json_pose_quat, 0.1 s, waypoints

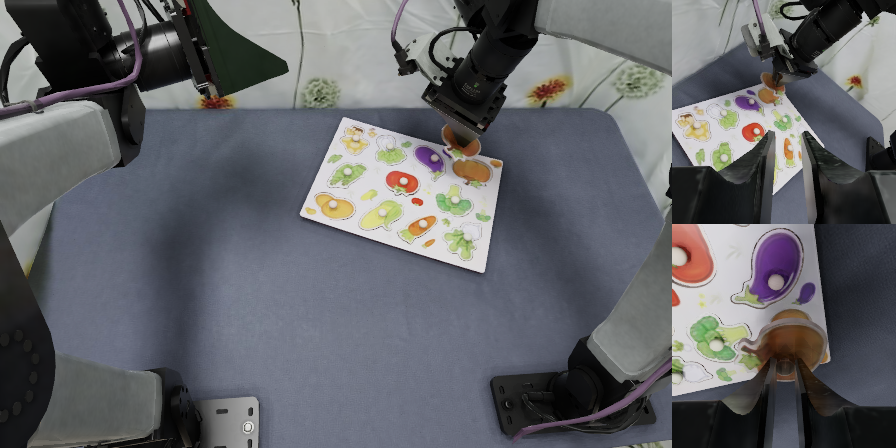R 381 -170 90, 19 11 -98, 81 -58 9, 13. L 358 108 253, 37 -93 0, -78 -32 54, 18. Camera -25 77 565, 48 -7 -88, -8 -100 4
{"right": {"position": [0.381, -0.170, 0.090], "rotation": [0.004, -0.882, -0.458, -0.112], "gripper": 0.013}, "left": {"position": [0.358, 0.108, 0.253], "rotation": [0.544, 0.675, -0.215, 0.450], "gripper": 0.018}}

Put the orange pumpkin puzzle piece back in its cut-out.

{"right": {"position": [0.368, -0.195, 0.057], "rotation": [0.039, -0.800, -0.598, -0.023], "gripper": 0.000}, "left": {"rotation": [0.543, 0.677, -0.216, 0.447], "gripper": 0.019}}
